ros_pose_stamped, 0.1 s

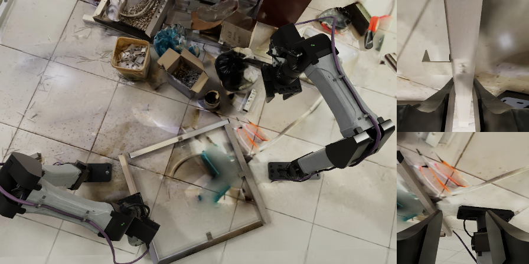R 244 -285 178, 0 0 -100, 16 -99 0, 54. L -91 200 45, 1 1 -100, -34 94 0, 20. Camera -1 4 923, 17 -4 -99, -1 -100 4
right_pose: {position: {x: 0.2441, y: -0.2848, z: 0.1776}, orientation: {x: -0.997, y: -0.079, z: -0.002, w: 0.001}}
right_gripper: {position: 0.0539}
left_pose: {position: {x: -0.0906, y: 0.2005, z: 0.0452}, orientation: {x: -0.173, y: 0.985, z: 0.002, w: 0.005}}
left_gripper: {position: 0.0200}

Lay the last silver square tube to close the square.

right_pose: {position: {x: 0.2440, y: -0.2846, z: 0.1773}, orientation: {x: -0.997, y: -0.079, z: -0.002, w: 0.002}}
right_gripper: {position: 0.0542}
left_pose: {position: {x: -0.0871, y: 0.2026, z: 0.0458}, orientation: {x: -0.171, y: 0.985, z: -0.003, w: 0.001}}
left_gripper: {position: 0.0000}
